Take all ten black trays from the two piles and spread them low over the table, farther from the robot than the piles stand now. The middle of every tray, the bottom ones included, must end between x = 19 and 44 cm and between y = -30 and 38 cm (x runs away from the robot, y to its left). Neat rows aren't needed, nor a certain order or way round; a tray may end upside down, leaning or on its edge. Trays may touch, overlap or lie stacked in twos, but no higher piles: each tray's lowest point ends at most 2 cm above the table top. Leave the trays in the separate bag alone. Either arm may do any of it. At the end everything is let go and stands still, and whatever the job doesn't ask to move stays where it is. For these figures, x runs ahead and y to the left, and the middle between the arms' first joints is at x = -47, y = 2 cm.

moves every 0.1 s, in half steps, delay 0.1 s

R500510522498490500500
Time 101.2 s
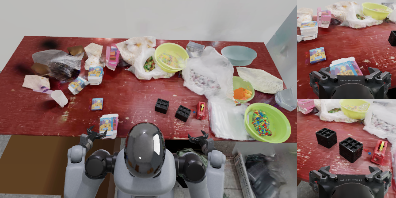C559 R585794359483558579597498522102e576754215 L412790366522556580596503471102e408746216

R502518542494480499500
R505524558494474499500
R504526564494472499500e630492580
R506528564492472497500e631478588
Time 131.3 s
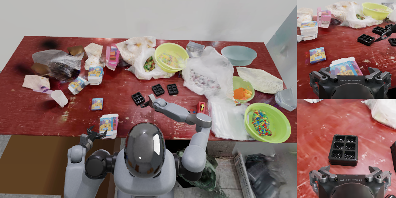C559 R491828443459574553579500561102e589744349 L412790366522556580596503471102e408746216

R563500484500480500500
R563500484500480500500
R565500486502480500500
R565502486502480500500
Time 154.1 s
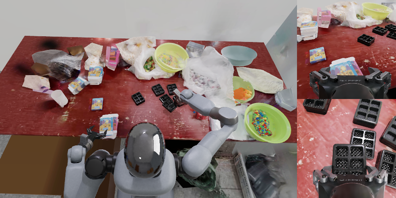C559 R546822431474593527573501568092e610711344 L412790366522556580596503471102e408746216

R443500534502514498490e452482545
R443500534502514498490
R443504534502514500490
R441506534500514502490
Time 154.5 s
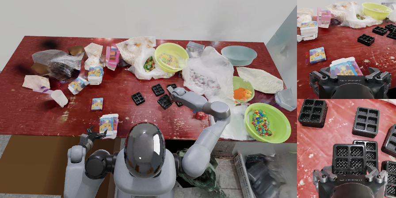C559 R535821438478593531580499560092e601710352 L412790366522556580596503471102e408746216

R439508532500514502490e443500537
R441508534502516500490e439500538
R445508535502516498490
R441506536502514500490
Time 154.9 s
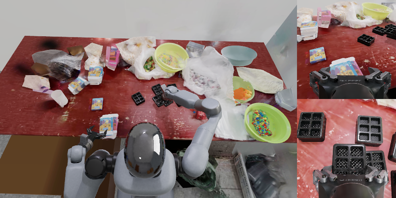C559 R524823443481592533586499551092e591711358 L412790366522556580596503471102e408746216

R439508534500514502490
R439510532500516502490e430504529
R445520531500516502490e426504527
R457524530502510498490
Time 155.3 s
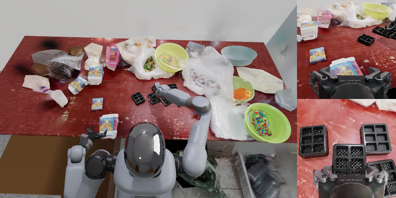C559 R510825451483592535591501541092e578714364 L412790366522556580596503471102e408746216

R478520520502508498490
R490528505
R498532502
R498534500e480506504
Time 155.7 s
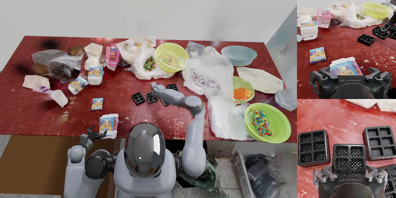C559 R508830453485592537593500538092e571717366 L412790366522556580596503471102e408746216

R500530498e480500504
R502520500
R502514502
R500516500
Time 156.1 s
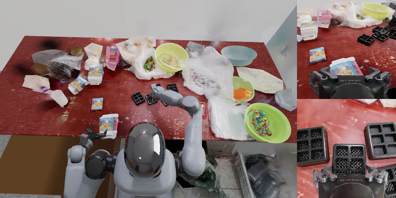C559 R508833453486592537593500538092e568718366 L412790366522556580596503471102e408746216

R498518498
R498516498
R500516498
R500512498e490496503
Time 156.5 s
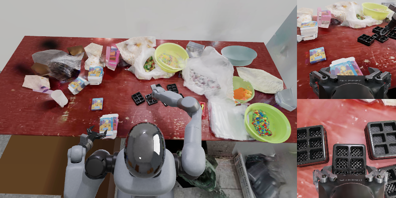C559 R507836453486592537593500537092e567719366 L412790366522556580596503471102e408746216

R500508498e490492503
hold
hold
hold
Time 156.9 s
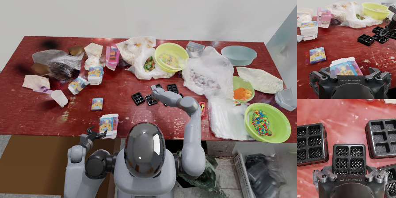C559 R508837453486592537593499538092e566719367 L412790366522556580596503471102e408746216

hold
R500500502500500500514
R500500500500500500511
R505482485500500500509
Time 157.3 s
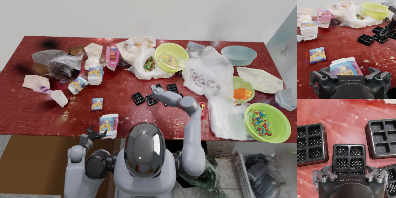C559 R508837453486592537593500538099e568717366 L412790366522556580596503471102e408746216

R512462473
R514442460
R514434453
R511432449
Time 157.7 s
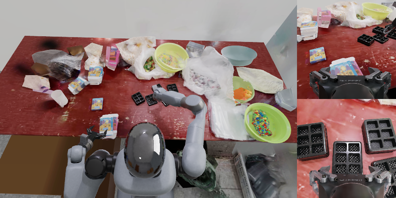C559 R511830448487592537593499537102e574712365 L412790366522556580596503471102e408746216

R511432449
R510440453
R508446459e535444483
R504468476e515460491
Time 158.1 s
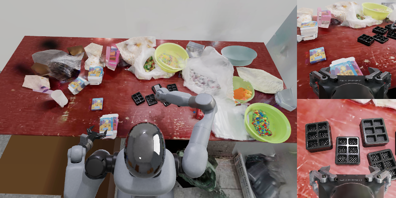C559 R514816437485592536593500537102e585702362 L412790366522556580596503471102e408746216

R503488492
R504502496
hold
hold
